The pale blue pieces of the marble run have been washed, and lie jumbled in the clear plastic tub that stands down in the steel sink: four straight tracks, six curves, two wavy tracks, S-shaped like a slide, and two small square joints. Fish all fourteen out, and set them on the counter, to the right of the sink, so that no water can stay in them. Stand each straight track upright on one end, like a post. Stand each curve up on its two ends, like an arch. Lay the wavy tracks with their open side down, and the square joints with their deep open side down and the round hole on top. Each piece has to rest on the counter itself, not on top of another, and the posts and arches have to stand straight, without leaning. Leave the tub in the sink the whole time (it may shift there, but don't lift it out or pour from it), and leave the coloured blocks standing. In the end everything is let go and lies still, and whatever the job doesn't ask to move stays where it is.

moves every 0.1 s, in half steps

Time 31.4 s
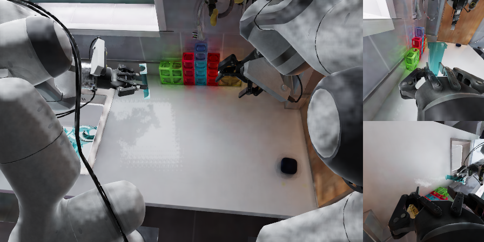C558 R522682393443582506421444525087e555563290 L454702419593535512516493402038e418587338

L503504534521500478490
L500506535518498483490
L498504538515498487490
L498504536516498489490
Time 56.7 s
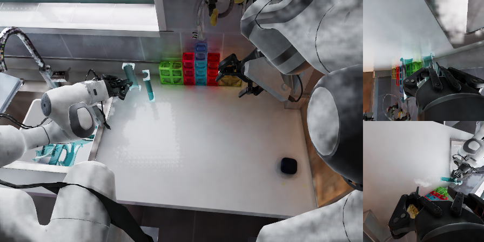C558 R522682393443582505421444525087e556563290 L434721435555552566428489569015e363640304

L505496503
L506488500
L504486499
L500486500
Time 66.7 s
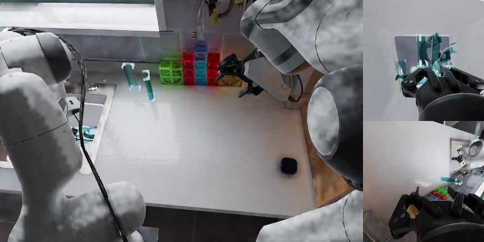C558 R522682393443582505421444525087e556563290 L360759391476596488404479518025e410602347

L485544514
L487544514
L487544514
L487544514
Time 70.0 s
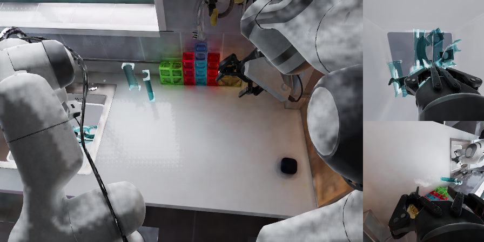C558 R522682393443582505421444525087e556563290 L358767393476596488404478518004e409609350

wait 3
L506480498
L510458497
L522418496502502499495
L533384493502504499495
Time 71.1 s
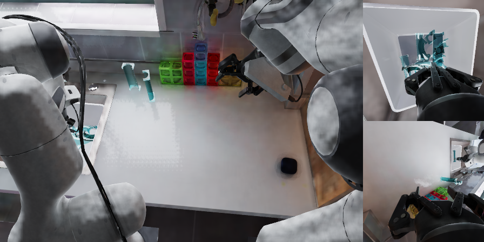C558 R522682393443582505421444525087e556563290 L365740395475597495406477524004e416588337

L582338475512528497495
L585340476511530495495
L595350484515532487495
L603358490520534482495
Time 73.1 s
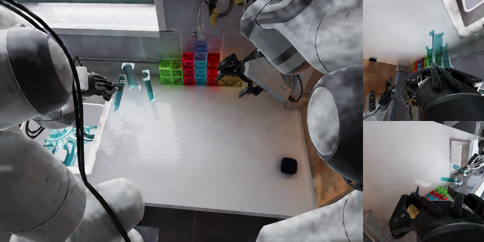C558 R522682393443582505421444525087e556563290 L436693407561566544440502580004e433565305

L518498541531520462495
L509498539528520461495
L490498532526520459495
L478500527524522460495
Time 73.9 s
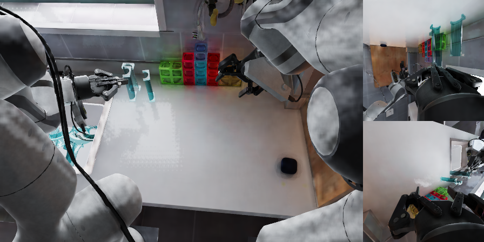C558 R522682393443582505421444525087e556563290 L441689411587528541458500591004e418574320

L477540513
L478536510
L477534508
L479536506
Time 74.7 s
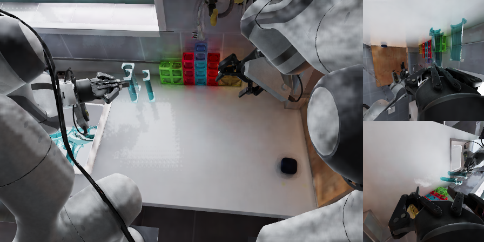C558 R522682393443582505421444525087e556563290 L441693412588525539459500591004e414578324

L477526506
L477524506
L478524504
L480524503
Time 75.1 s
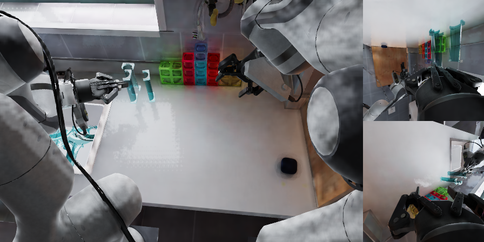C558 R522682393443582505421444525087e556563290 L439694412588526539459500591004e413578324

L484520502
L490512503
L497506503
hold
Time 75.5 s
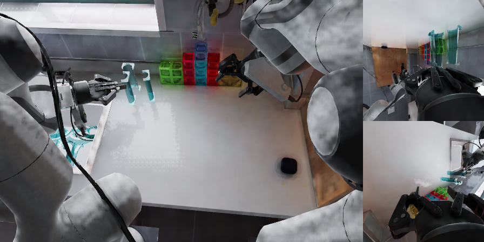C558 R522682393443582505421444525087e556563290 L437696412588526539459501591004e412580326

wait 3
L504498499
L504498499
L506496498
L504496499
L504496499
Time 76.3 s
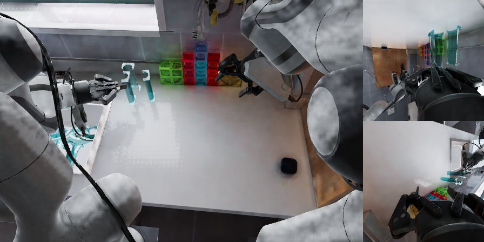C558 R522682393443582505421444525087e556563290 L438696412588526539459500591004e412580326

L501496498
L499496498
L499496498
L501498498
L501498496
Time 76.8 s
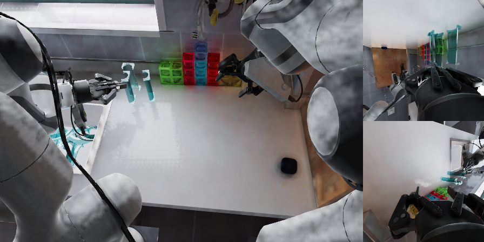C558 R522682393443582505421444525087e556563290 L438696413588527539459500591004e412580326

hold
hold
hold
hold
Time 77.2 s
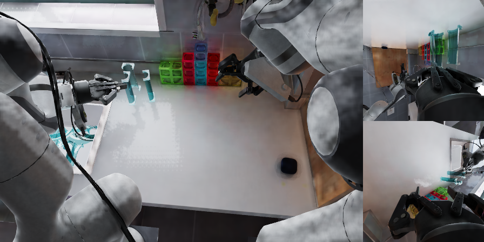C558 R522682393443582505421444525087e556563290 L438696412588527539459501591004e412580325

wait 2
L499510502505498496495
L499520502510498493495
L499528502512498492495
L497532505514498492495
L498532507514498490495
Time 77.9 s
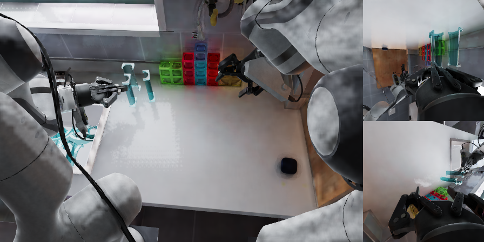C558 R522682393443582505421444525087e556563290 L438698411588526540459499591004e411581326

L497528511512498490495
L497524513512500490495
L496520516510500493495
L495518518510500493495
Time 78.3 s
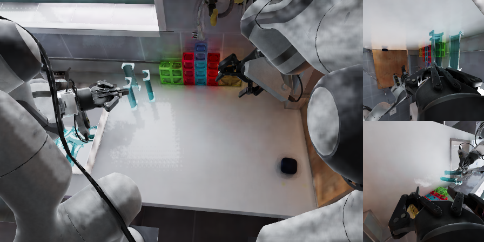C558 R522682393443582505421444525087e556563290 L438702410588525540459499591004e409583328

L495518518510500493495
L494516516510500493495e468530513
L496512516509500493495e470528511
L496510516509498493495
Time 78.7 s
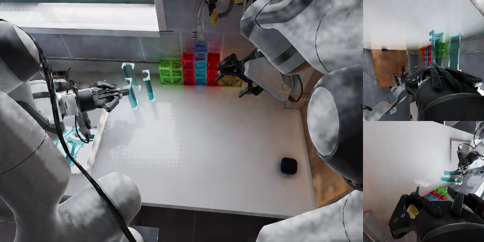C558 R522682393443582505421444525087e556563290 L438703411588523540459499591004e408584329

L496510514509500495495
L496510514507500496495
L496510514508500498495
L495510512508500498514
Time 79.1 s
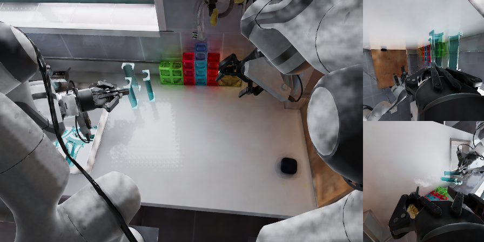C558 R522682393443582505421444525087e556563290 L438703412589522541459497591004e406585329

L496508509505500496510
L497508505503500497509
hold
L502496499
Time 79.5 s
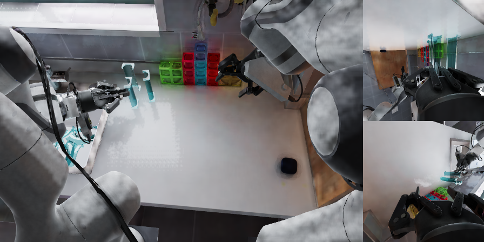C558 R522682393443582505421444525087e556563290 L438705413589521541459496591014e404588330

L502490499
L501488498
L501488498
L501492498
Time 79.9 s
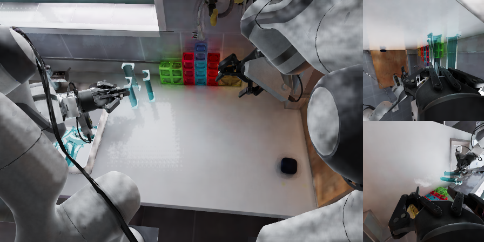C558 R522682393443582505421444525087e556563290 L438705413589520541459496591014e404588330

L501494496
L499494498
L499494498
L499494498
L499496496
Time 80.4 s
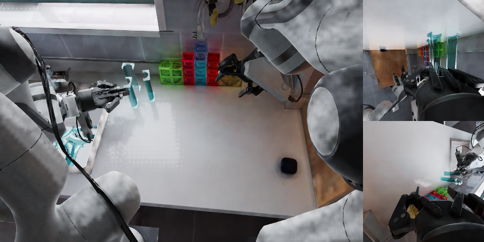C558 R522682393443582505421444525087e556563290 L438704413589519541459496591014e404588330

L501498496
L501500496
L503500495
L501500496
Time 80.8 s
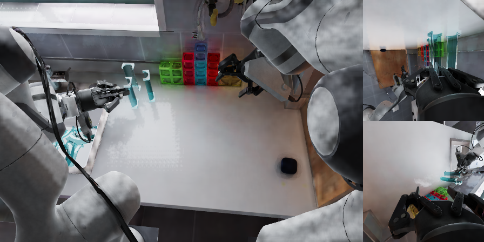C558 R522682393443582505421444525087e556563290 L438704413589520541459496591014e405587330

hold
hold
hold
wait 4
L476496490
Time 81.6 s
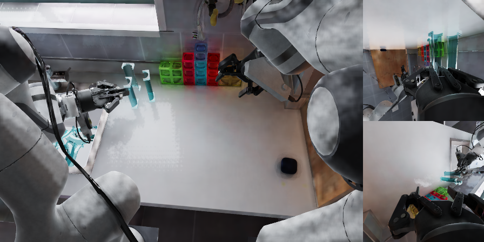C558 R522682393443582505421444525087e556563290 L438704412589520541459496591014e405587329

L450490479
L425490477494496508500
L411490479490494515500
L411496494482490526540
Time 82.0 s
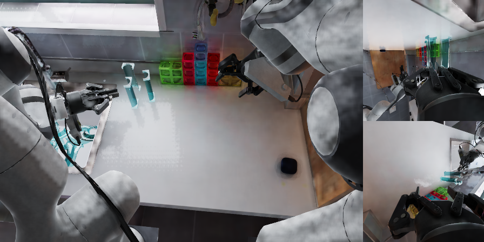C558 R522682393443582505421444525087e556563290 L427703410586524545454497589015e404585327

L417504509476484534540
L426514517470480542540
L435522518469480544537
L443526510467480545529
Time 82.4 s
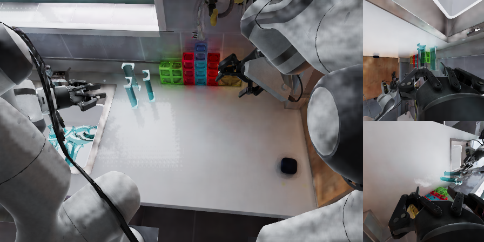C558 R522682393443582505421444525087e556563290 L414704413575544550445500583049e409579323

L442532502467480545519
L443536489465482545510
L442540479462484544500
L446542470460488544500
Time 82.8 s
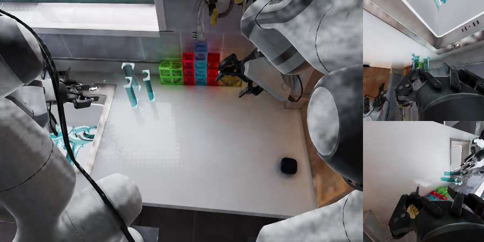C558 R522682393443582505421444525087e556563290 L405708413558566548435501576063e416575321

L447544465458490543500
L449546460458492543500
L448546456458492543500
L445554459460492542500
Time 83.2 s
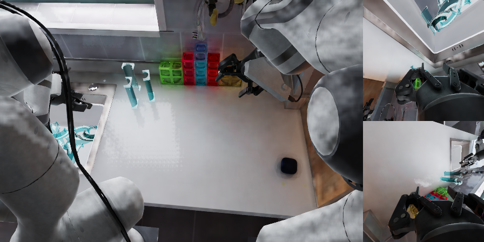C558 R522682393443582505421444525087e556563290 L397714407540585534430504572063e420574321

L442560464460492542500
L437570476466492541500
L433580490468492540500
L430590503473492539500
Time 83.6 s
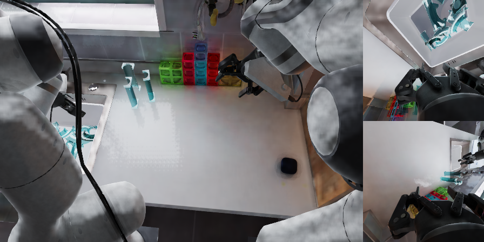C558 R522682393443582505421444525087e556563290 L388721402521596521425502566063e423575325

L429598514477492538500
L427600527481492535500
L425602536484494533500
L424602540486494531500
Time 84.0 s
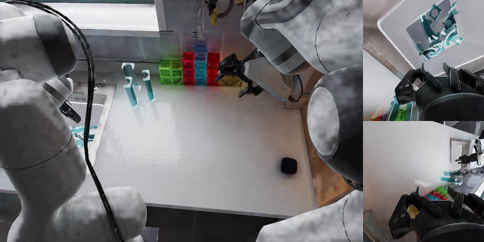C558 R522682393443582505421444525087e556563290 L379731403505599513420496560063e424582334

L425602544488496530500
L426602546490496530500
L426602548492496529500
L432596548493498527500
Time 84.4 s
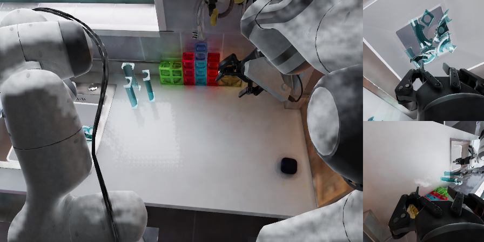C558 R522682393443582505421444525087e556563290 L370742406493599509417489555063e425592345

L438590546492500525500
L456570537495504520500
L464560533497504518500e497570542
L467556530496504516500e496564537
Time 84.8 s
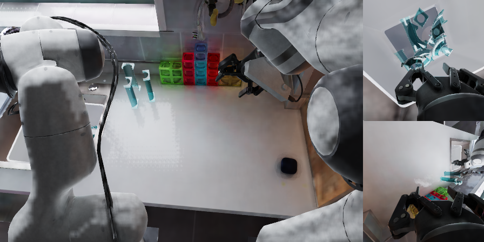C558 R522682393443582505421444525087e556563290 L364749410484599507416483552063e427601351

L474544524497506511500
L475544524496506509500
L477544523496506509500
L481540520498506509500
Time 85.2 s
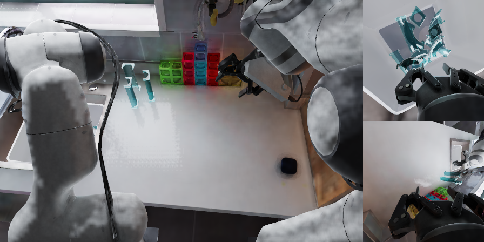C558 R522682393443582505421444525087e556563290 L361752411482598506416481551063e426604353

L483542519498506509500
L484542517496508509500
L488538516496508507500
L486538516496508509500
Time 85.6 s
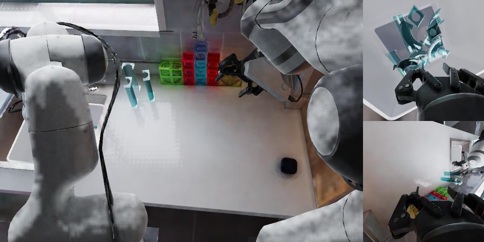C558 R522682393443582505421444525087e556563290 L360754412480598506416480550063e426606354

L486538518496508509500
L486540518496508509500
L486542518496508509500
L490538515498508509500
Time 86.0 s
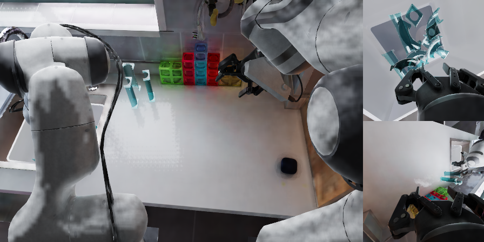C558 R522682393443582505421444525087e556563290 L358755413478597506416478549063e426609356

L492534515498508507500
L495530512497508505500
L497528511497508505500
L497528511497508505500
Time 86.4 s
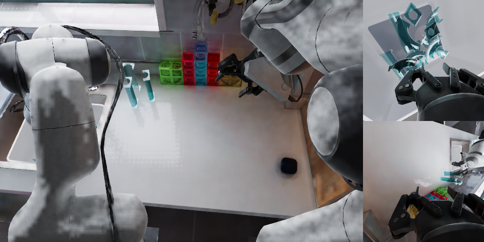C558 R522682393443582505421444525087e556563290 L358756414477597506416478549063e426610356

L498528509497510505500
L498526509497508505500
L500520506499506502500
L500510506
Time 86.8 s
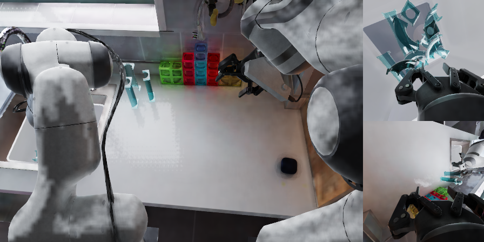C558 R522682393443582505421444525087e556563290 L357759414476597505418477552063e427613357

L499502504
L501496502
L500494500
L501494498
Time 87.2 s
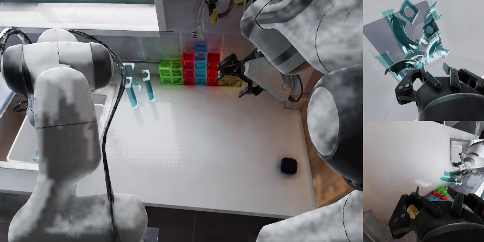C558 R522682393443582505421444525087e556563290 L357760415475597506418476553063e427614358

L501496496
L501496496
L501496496
L503496497
L503496497
L506496498
L506496498
L495500474497498503500
L484504449495496505500
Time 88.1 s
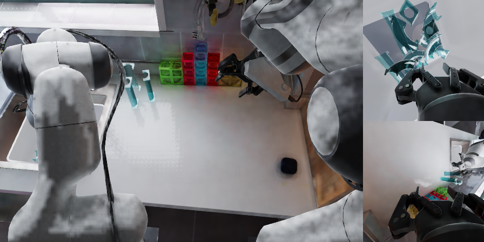C558 R522682393443582505421444525087e556563290 L356760414475597505418476552063e426614358

L469510428494494510500
L458510416493492512500
L455508413494492514500
L455504415496492514500
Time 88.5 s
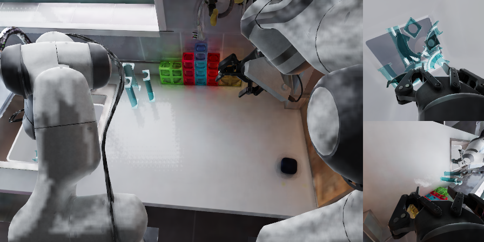C558 R522682393443582505421444525087e556563290 L351761403471596502418474550063e426613358

L460504418496494514500
L464504423496494514500
L467508434497496511500
L468514447497496511500
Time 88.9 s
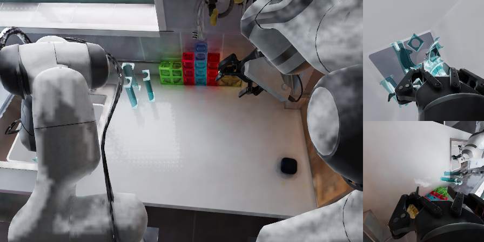C558 R522682393443582505421444525087e556563290 L347762392466594499418471549063e425614357

L469522465498498509500
L471530479498500507500
L474534491500500506500
L477536498
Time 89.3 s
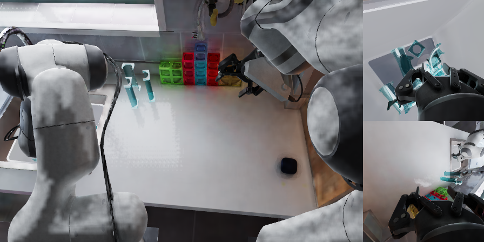C558 R522682393443582505421444525087e556563290 L345764388465594498417470548063e423615358

L477536506
L477534508
L477532508
L477532508
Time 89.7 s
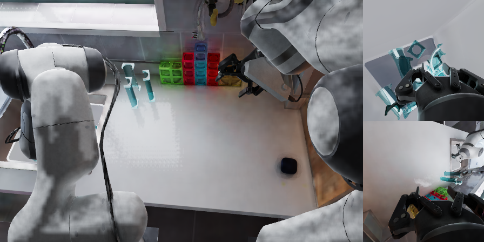C558 R522682393443582505421444525087e556563290 L344767388465594498417470548063e422618358

L477532508
L477532508
L479528508
L481522507
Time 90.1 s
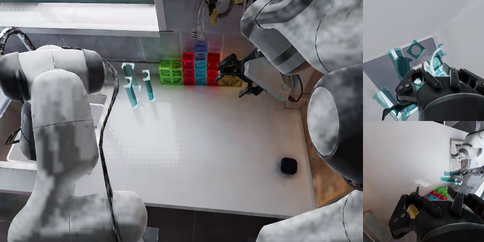C558 R522682393443582505421444525087e556563290 L343769388465594498417470548063e421620358

L483518507
L485516506
L485514506
L487514506
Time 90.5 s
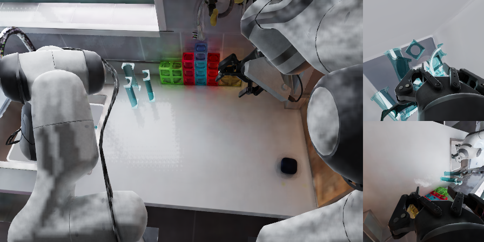C558 R522682393443582505421444525087e556563290 L342770388464593498418469548063e420621359

L487514506499502502460
L490512503499502502460
L492506502499500502460
L496500499501500502460
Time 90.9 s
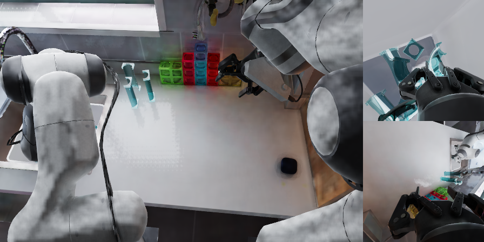C558 R522682393443582505421444525087e556563290 L341772389463593498418469549039e420623359

L498496499500500500460
L499496496500500500462
L499496498500500500462
L501496498500500500462
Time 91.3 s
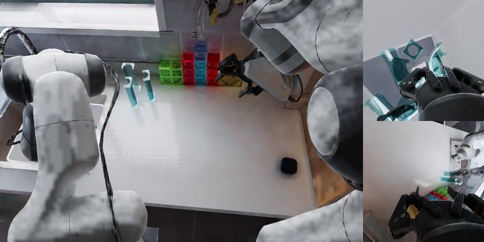C558 R522682393443582505421444525087e556563290 L341772389463593498418468548037e420623359

L501496498
L501496498
L502496499
L502496499
